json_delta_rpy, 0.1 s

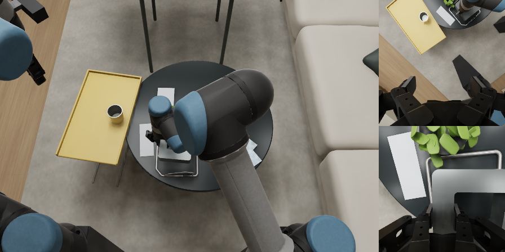R 429 79 102, -1 1 -100, -9 -100 0, 28. L 334 347 703, 0 2 -100, -69 -73 -1, 85. Camera -114 -2 1284, 47 -2 -88, 0 -100 2

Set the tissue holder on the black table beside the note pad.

{"right": {"position": {"x": -0.3, "y": -0.8, "z": 6.0}, "grip": 0.00}}
